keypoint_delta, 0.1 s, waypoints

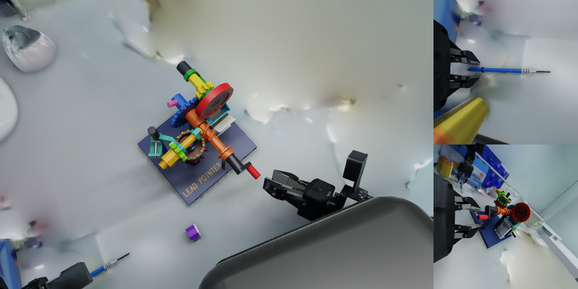R 124 771 115, -83 34 45, 54 69 48, 36. L -370 881 -132, -3 100 -1, 49 1 -87, 26. Camera 907, 0 97 25, 100 0 0

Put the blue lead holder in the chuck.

R500499500502504502498498497 L501505499496500506500499498
